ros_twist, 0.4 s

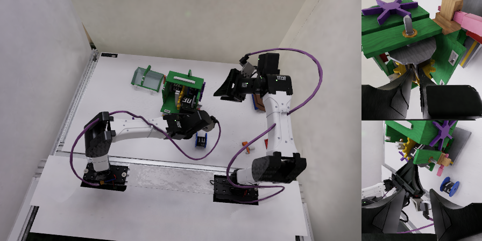R 297 -174 308, 40 69 -61, 18 -71 -68, 45. L 297 -41 191, 87 -13 -48, -47 9 -88, 14. Camera -161 -50 922, 47 3 -88, 10 -99 2

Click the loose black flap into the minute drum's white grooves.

right_twist: {linear: {x: -0.038, y: -0.068, z: -0.089}, angular: {x: -0.21, y: -0.14, z: -0.03}}
right_gripper: {position: 0.045}
left_twist: {linear: {x: -0.043, y: 0.010, z: 0.023}, angular: {x: 0.00, y: -0.01, z: 0.01}}
left_gripper: {position: 0.013}
